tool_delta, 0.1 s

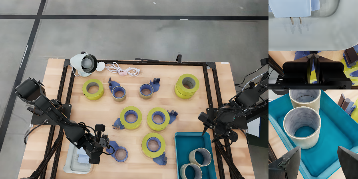R 355 888 158, -40 74 -54, -81 0 59, 49. L -152 977 127, 42 90 -5, 9 1 100, 0. Camera 1040, 0 91 42, 100 0 0

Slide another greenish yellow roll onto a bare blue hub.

R479522479487498515499 L505502503499503501500
